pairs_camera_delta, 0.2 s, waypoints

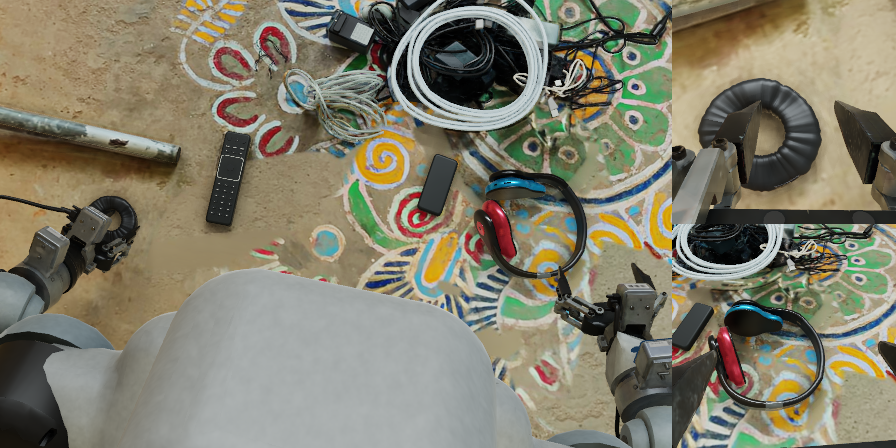R 363 58 1169, -5 -67 74, 100 -5 2, 101. L -344 -3 1352, 32 -39 86, 85 52 -8, 48. Camera 1373, 0 -17 -99

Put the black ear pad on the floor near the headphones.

L: position x=-1 y=+6 z=+18 rotation rx=-0.4 ry=+0.0 rz=-0.2 grip=-1
